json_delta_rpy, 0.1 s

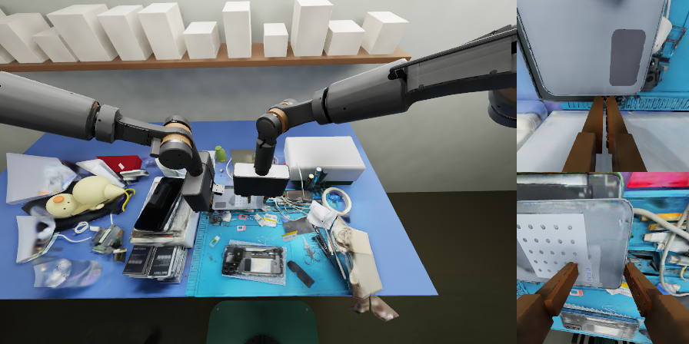R 497 12 44, -3 11 -99, 1 -99 -11, 41. L 498 165 40, -3 1 -100, -100 -2 3, 2. Base. Camera 231 -2 539, 61 2 -80, 0 -100 -2

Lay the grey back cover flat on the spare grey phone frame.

{"right": {"position": {"x": 4.7, "y": 2.6, "z": -0.2}, "rotation": {"roll": 0.0, "pitch": 0.1, "yaw": -0.6}, "grip": 0.56}, "left": {"position": {"x": 5.6, "y": 2.6, "z": 0.2}, "rotation": {"roll": 0.2, "pitch": 0.4, "yaw": -0.5}, "grip": 0.02}}
